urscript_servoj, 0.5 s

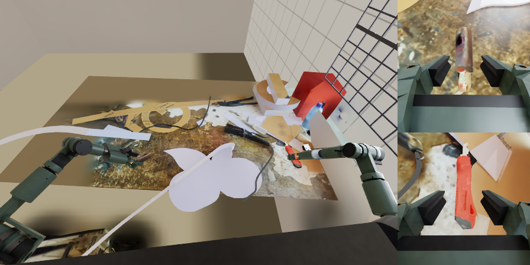R joints 91 -73 -61 -87 32 70 -13, 568 -586 33, 49 0 -87, -1 -100 0, 61. L joints 64 82 -73 -75 -44 64 36, 635 259 34, 28 -50 -82, -88 -48 0, 54. Torso joints 668. Base. Head -6 49. Camera 107 -7 821, 66 -7 -75, -10 -99 1
servoj([1.5898, -1.2655, -1.0700, -1.5145, 0.5573, 1.2246, -0.2251]) # right
rq_move(50) # right
servoj([1.1098, 1.4313, -1.2655, -1.3138, -0.7609, 1.1136, 0.6223]) # left
rq_move(74) # left
set_torso([0.668])
set_base([0.000, 0.000, 0.0000])
set_head([-0.0978, 0.8499])

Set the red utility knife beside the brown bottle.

servoj([1.5898, -1.2732, -1.0769, -1.4905, 0.5550, 1.1989, -0.2349]) # right
rq_move(255) # right
servoj([1.1020, 1.3659, -1.2902, -1.5171, -0.7785, 1.2810, 0.5038]) # left
rq_move(71) # left
set_base([0.000, 0.000, -0.0001])
